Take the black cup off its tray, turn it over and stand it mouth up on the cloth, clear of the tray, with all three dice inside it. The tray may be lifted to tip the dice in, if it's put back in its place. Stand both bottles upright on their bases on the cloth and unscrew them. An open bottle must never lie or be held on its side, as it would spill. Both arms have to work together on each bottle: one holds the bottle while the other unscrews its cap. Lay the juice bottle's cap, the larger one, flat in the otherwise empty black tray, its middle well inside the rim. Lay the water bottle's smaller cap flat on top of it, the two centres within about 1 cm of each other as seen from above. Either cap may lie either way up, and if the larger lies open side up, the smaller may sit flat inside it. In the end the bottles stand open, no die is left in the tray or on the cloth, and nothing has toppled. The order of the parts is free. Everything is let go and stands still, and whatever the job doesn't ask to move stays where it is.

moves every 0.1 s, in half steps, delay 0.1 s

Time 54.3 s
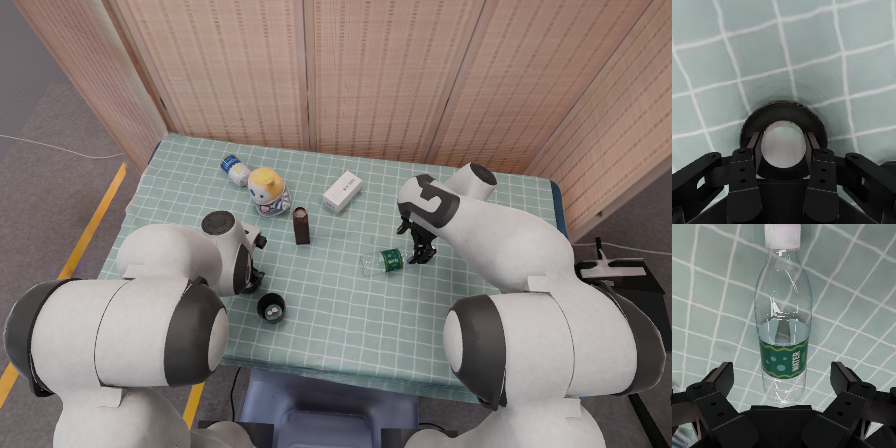C561 R552735361466594492524500403085e561605271 L441756344500600499592500461038e445604273

hold
hold
hold
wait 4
R496510500 L500500500500500500514
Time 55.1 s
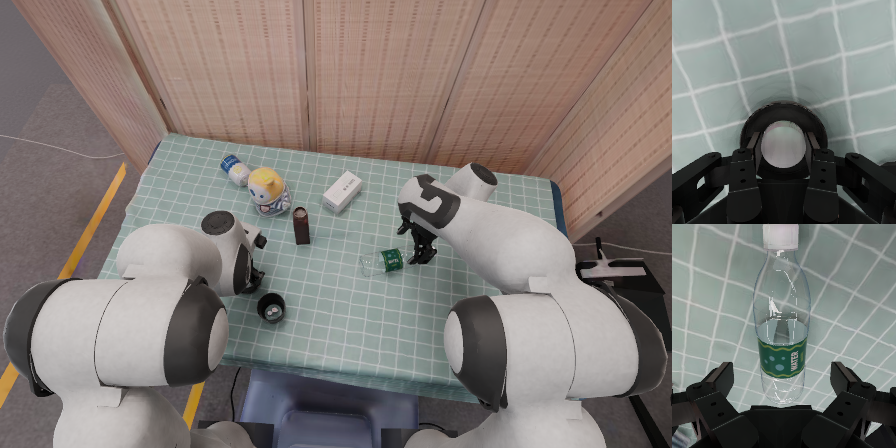C561 R552734361467594492524500403085e561605271 L441756344500600500592500461038e445604273

R494518498 L500500500500500500506
R490532501 L500500500500500500506
R486538501500498500500
R484540501 L500478500
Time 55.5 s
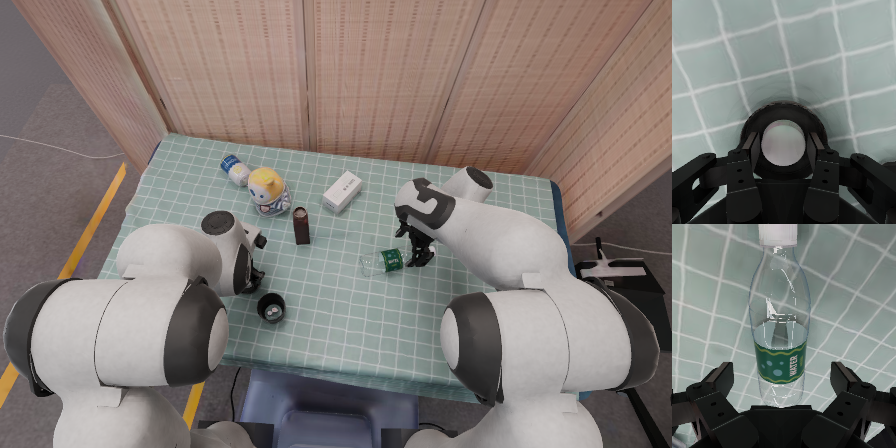C561 R551739360467594491524499403085e560606273 L441756344500600500592500461044e444604272

R484538501 L500456500
R488534503 L500432496
R490530501 L498426494
R490524503 L498438494
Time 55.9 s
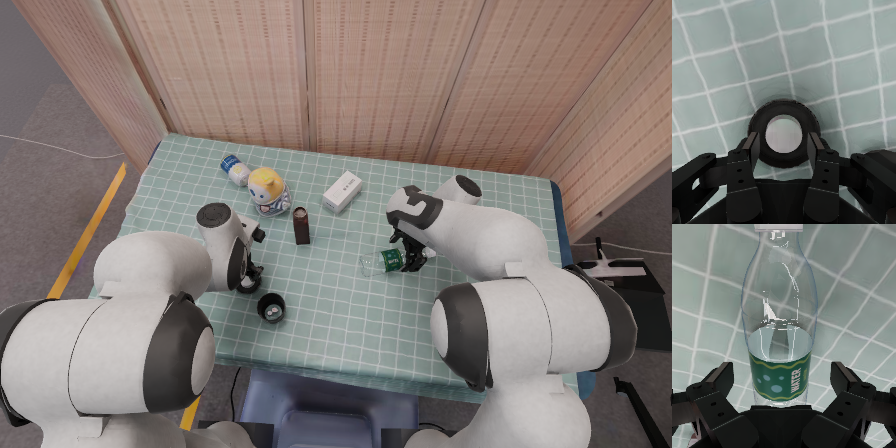C561 R548746359467594491525499403085e558609277 L441746345500600500592500461044e442601265

R490524501 L498438494
R492524500 L500438494
R492524500 L500438496
R494512502 L498464496
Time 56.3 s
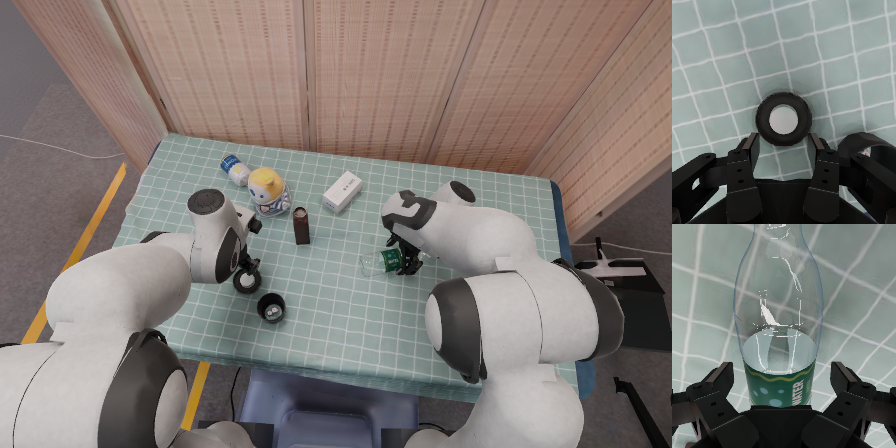C561 R546751359467594491525499403085e557610279 L441733344500600500592500461044e439597254

R496508504 L498476496
R498508504 L498476498
R496510502 L498466498
R496510502 L498470496
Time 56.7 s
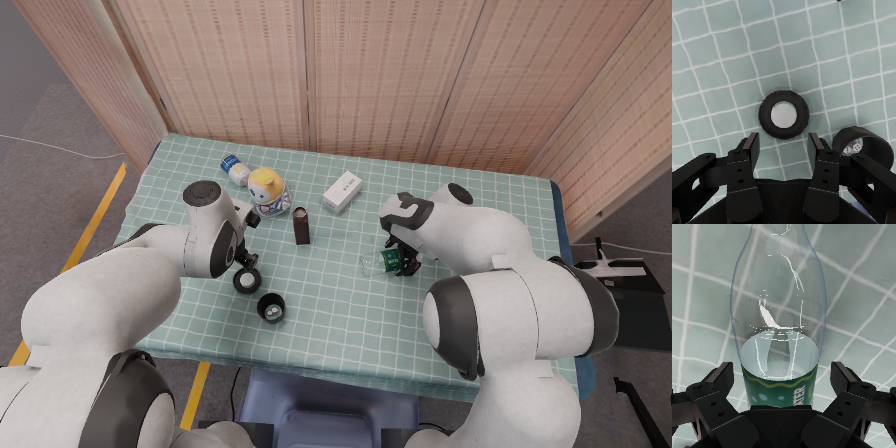C561 R546752359467594491525499403085e557611280 L441727345500600500592500461044e437596249

R496506504 L498482494
R498506504 L500486496
R498506504 L500484498
R496506502 L500482498
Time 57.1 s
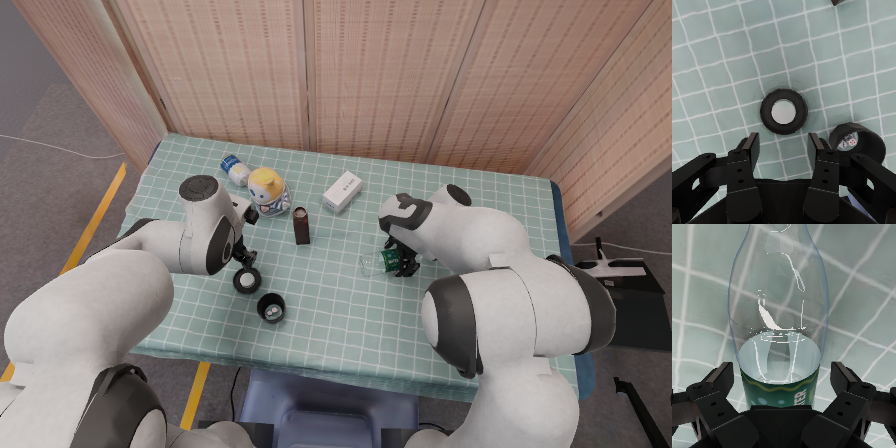C561 R545753359467594491525499403085e557612281 L441723344500600500592500461044e436596245

R496506502 L498482496
R498506502 L498488496
R500506504 L498494496
R500504504
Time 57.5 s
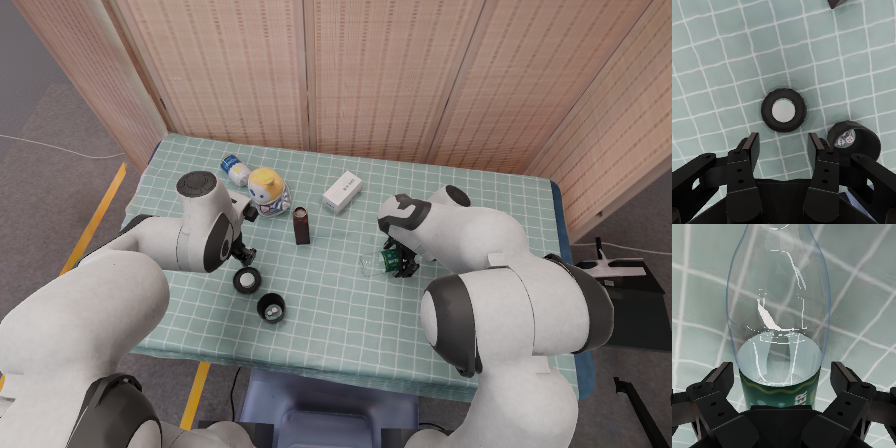C561 R545754358467594491525499403085e557612281 L441720344500600500592500461044e436596244

R498502504
hold
hold
hold
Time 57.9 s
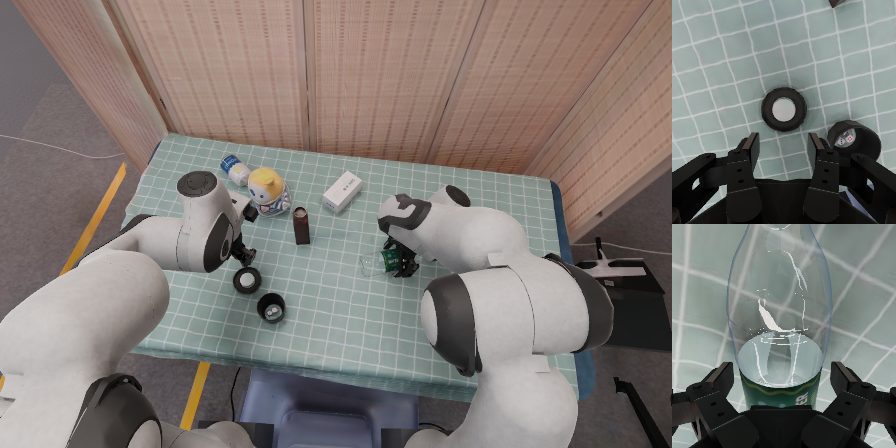C561 R545754359467594491525499403085e557612282 L441720344500600500592500461044e436596244

hold
hold
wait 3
R500500500500500500460 L500500500500500500505
R500500500500500500460 L500500500500500500505
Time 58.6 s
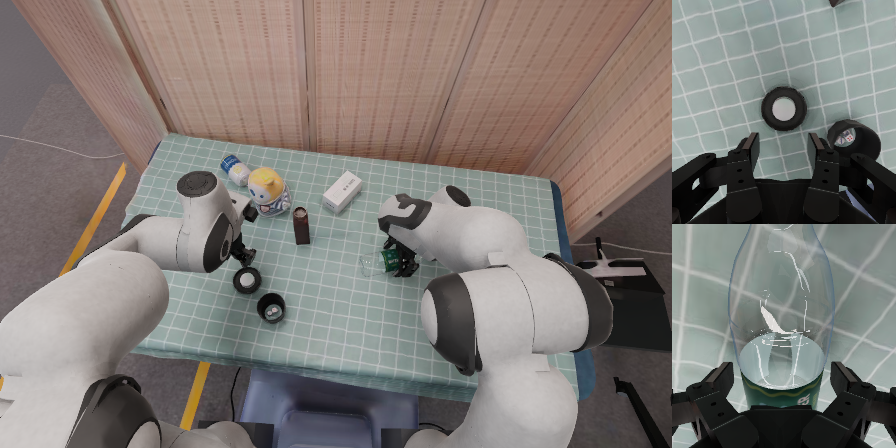C561 R545755359467594491525500403083e557612282 L441720344500600500592500461045e436596243

R500500500500500500460
R500498500500500500460
R498478500500504500460
R498458498498508500460 L500498500
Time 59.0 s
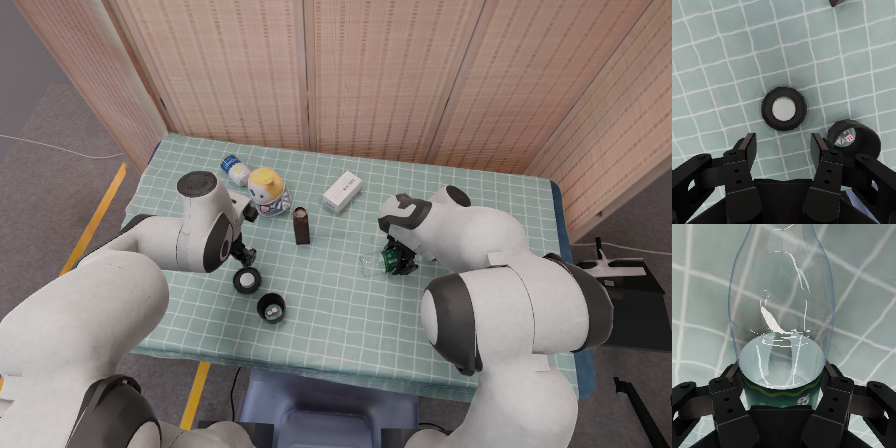C561 R545754359467594491524499403062e557612281 L441720344500600500592500461049e436596243

R496450498494520498460
R496458494488530497460
R494476494488534497490
R492478494488534499490
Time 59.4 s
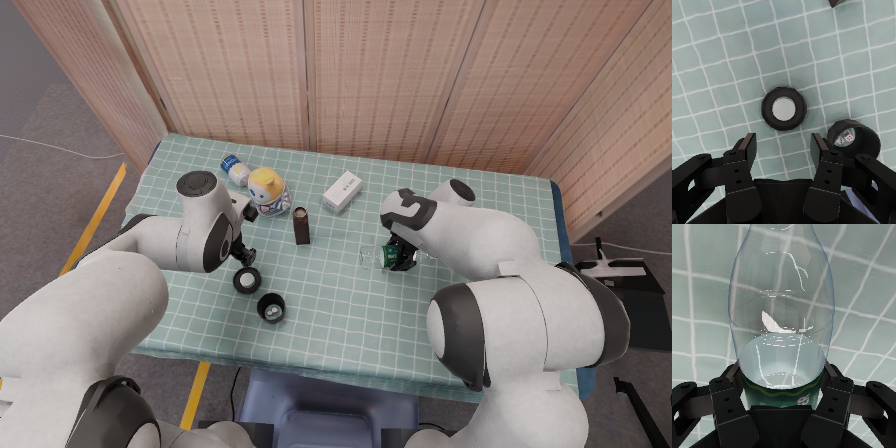C561 R544747359466594492507494400061e557609277 L441720344500600500592500461049e436596243

R492470496490534499490
R490470497490536501490
R486474495490536501490
R486476495488534501490
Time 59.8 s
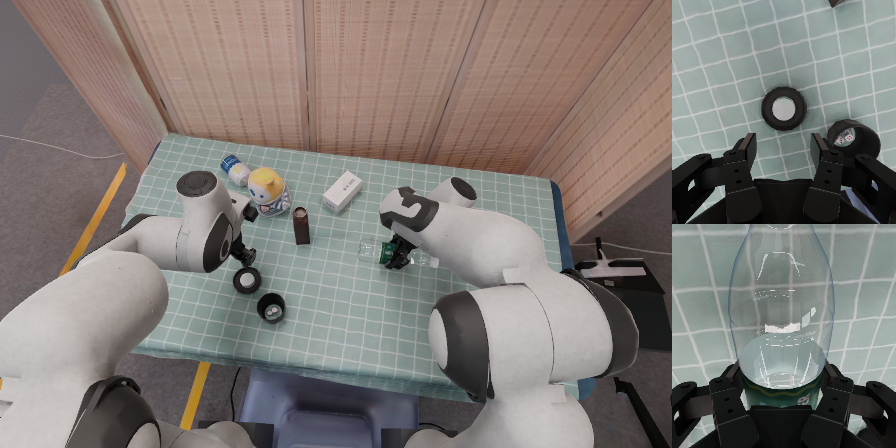C561 R542743358465593494480486403061e557607274 L441720344500600500592500461049e436596243

R486476495488534501490
R484476495490536501490 L500498500
R482478493490536503490
R480480493490534503490
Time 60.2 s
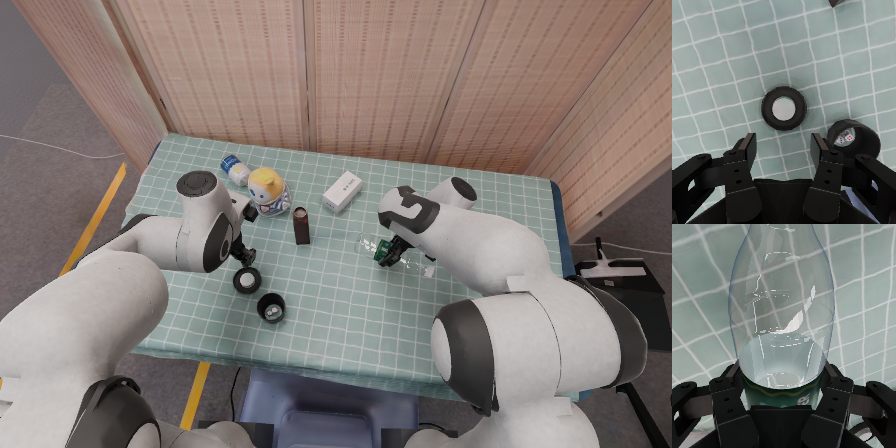C561 R539739358463593495455478414061e557605271 L441720344500600500592500461049e436595243

R480482495490534505490
R480484495490536503490
R480484493490536505490
R478484493490534505490
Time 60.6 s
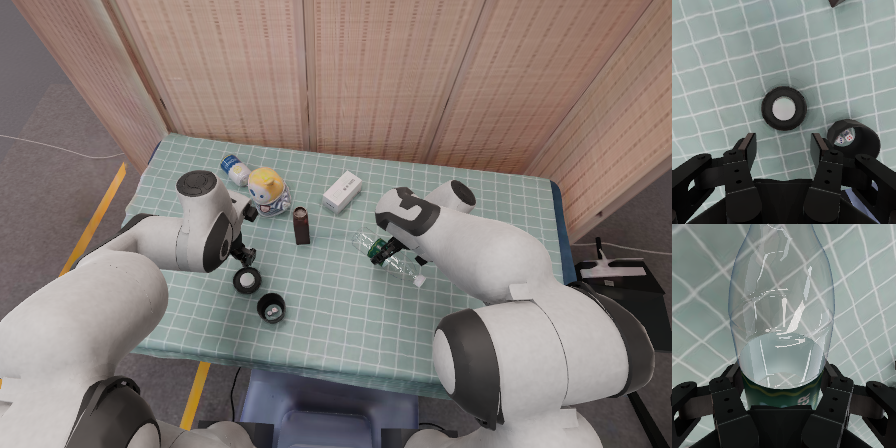C561 R535737357460592498434470431061e557604268 L441720344500600500592500461049e436595243

R478486495490534507490
R478488495490534505490
R474488493488534507490
R476488493488534507490
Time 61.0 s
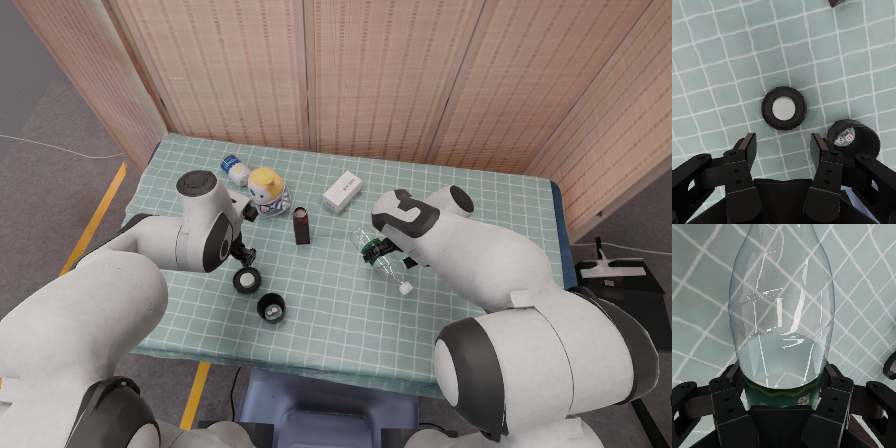C561 R531736356456590502420462453061e556603266 L441720344500600500592500461049e436595243

R476488493488534509490 L500498500
R478490493490534509490
R474490493490534509490
R476490495488534509490
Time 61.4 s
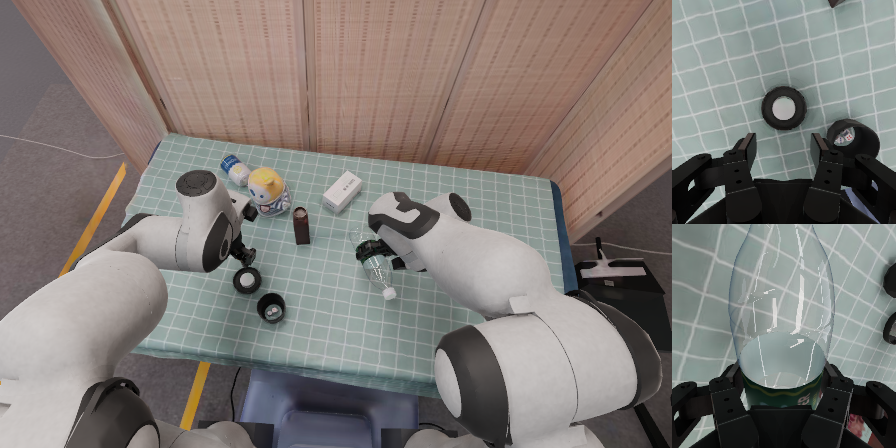C561 R526735354452588506414454479061e556602264 L441719344500600500592500461049e436595243

R474488495489534511490
R476488495489534513490
R476490493489532513490
R476490493487532513490
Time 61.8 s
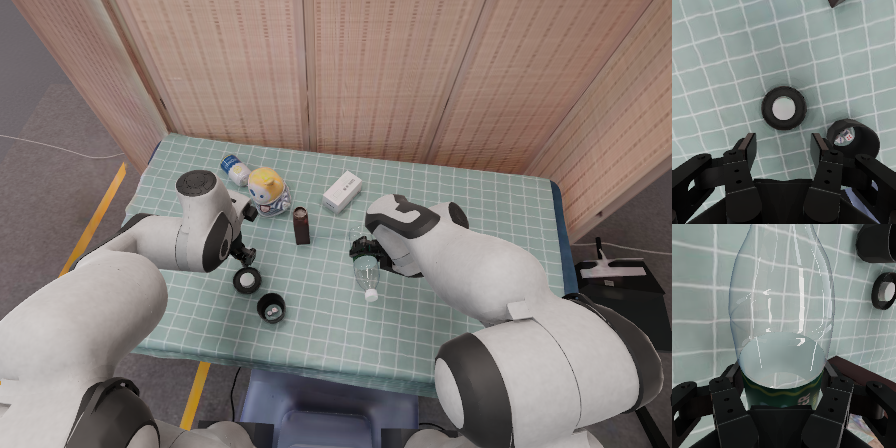C561 R521734353448584511416447506061e556601263 L441719344500600500592500461049e436595243

R476490495487532513490
R476488493489532513490 L500500500
R476488493489532513490
R476488493487530515490 L500498500
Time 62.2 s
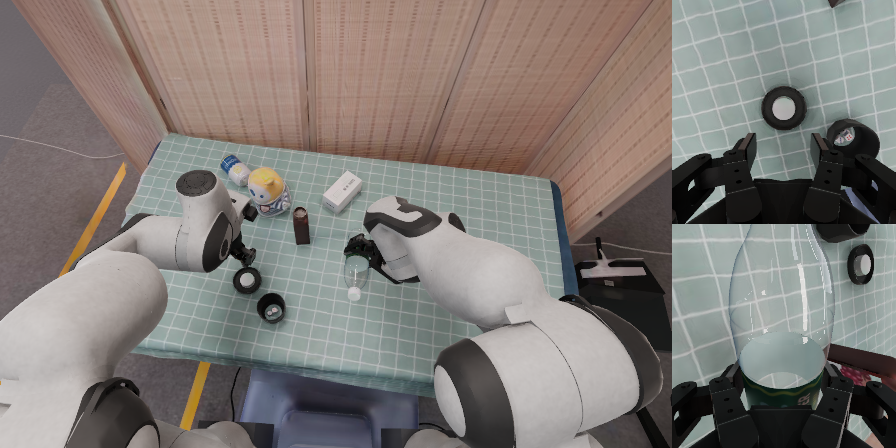C561 R517734352443581515425442532061e555601262 L441719344500600500592500461049e436595243

R474488495485530517490
R476490497487530517490
R476490495487530517490
R474490493485530517490
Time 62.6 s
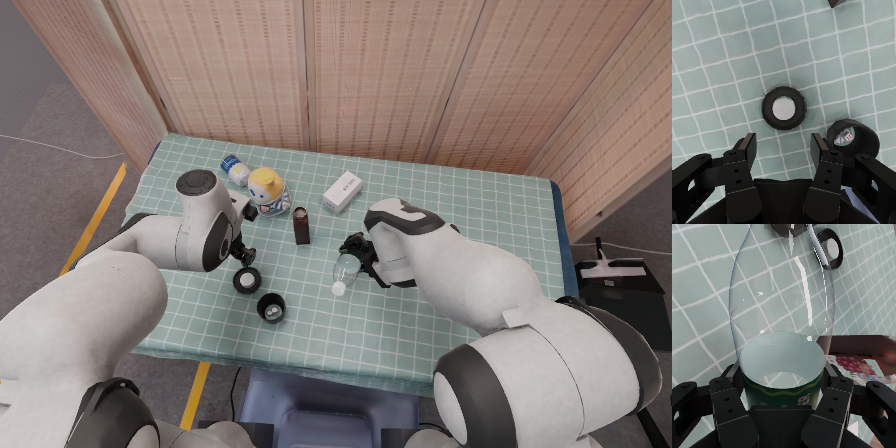C561 R512733351438576520442439554061e555601261 L441719344500600500592500461049e436595243

R476488493485528519490 L510498499500508500500
R476486495485528519490 L520496501500516500500
R476488495485526521490 L534486500500524498500
R474488495485526521490 L540476502500530498500
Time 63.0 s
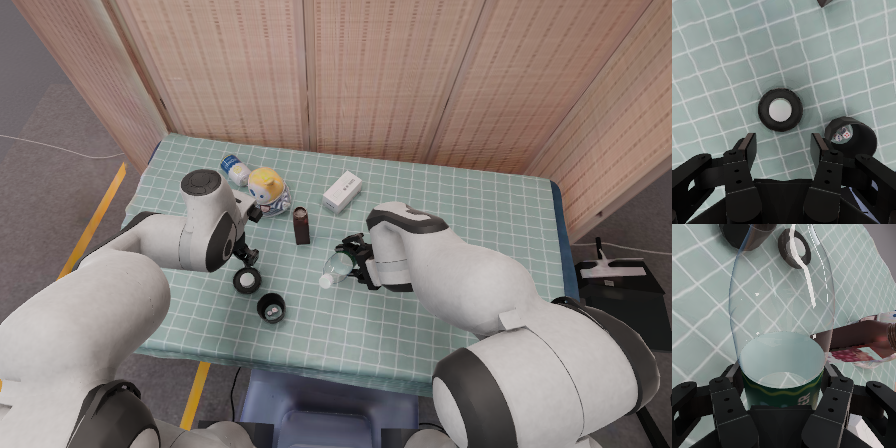C561 R508732350434571525464441572061e554601260 L444719344500600500588500453049e436595242

R474488495485526521490 L542470500500532498500
R478490495485526521490 L542472500500532500500
R474488495483524523490 L542476500500530500500
R476488495483524523490 L542476502500530500500
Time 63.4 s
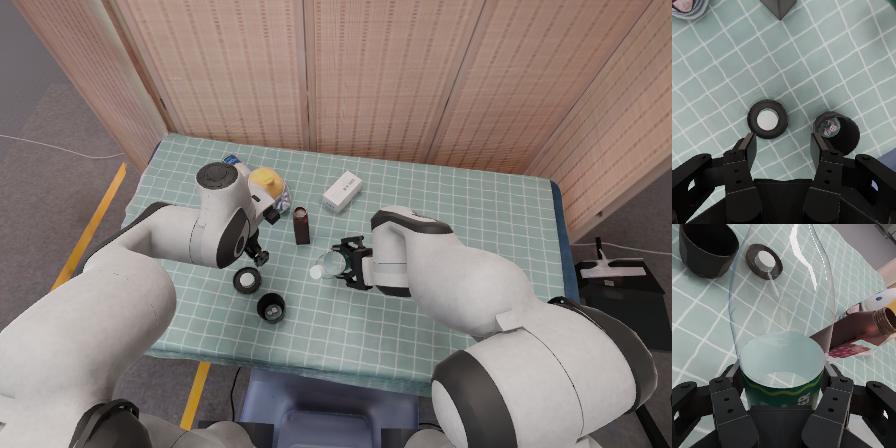C561 R503732349429564531489447584061e554601260 L453713344500600500575500433049e436595240

R476490495483524525490 L540474502500532498500
R476492495483522525490 L540474500500532498500
R476494495483520525490 L540474500498532498500
R476492497483522525490 L542474500498532500500
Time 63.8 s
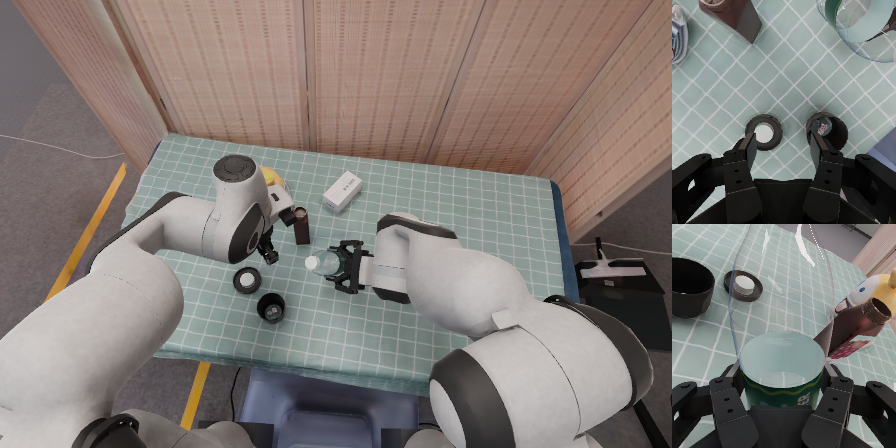C561 R498731348425556536512459590061e553601261 L461707344500600500556500417049e436595238

R476492497484522527490 L544474501500532500500
R478496495484520527490 L542476502500532498500
R480500497483516525490 L538478500500528498500
R484500499487512521490 L530480500498522498500
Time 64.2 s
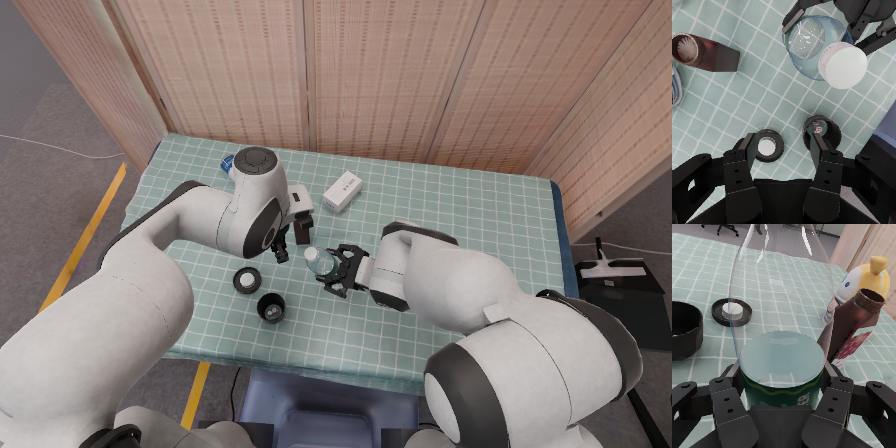C561 R494732347422547541533476591061e552602263 L470702345500600500535500406049e436595238

R486498499491510519490 L526484501498518500500
R492494500495506512490 L516492501500510500500
R494496498494504508490 L512494503500510498500
R492494500495504510490 L512496501500512498500
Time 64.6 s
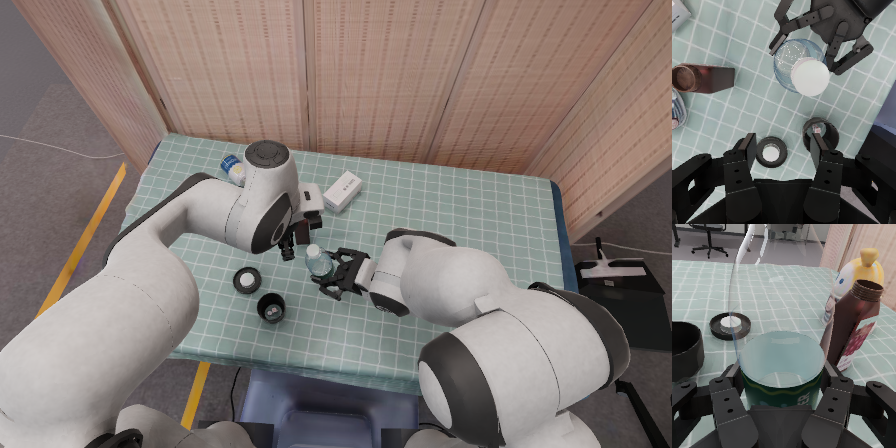C561 R492733346420542543541486590061e551603266 L475699344500600500524500403049e437595238

R490496501497504512490 L516494501500510498500
R494500500497504510490 L516494499500508500500
R496498500495506510490 L512494501498510500500
R492494500495506510490 L512492501498510500500
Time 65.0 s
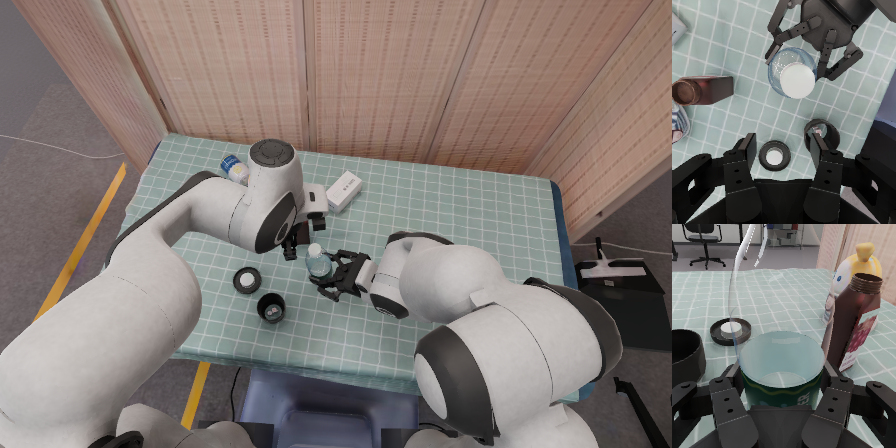C561 R491734346419539544545493589061e551604268 L478697344500600500516500401049e437595238

R492494500496502508490 L510494503500506500500
R496494500 L508500502
R498490504
R498490502
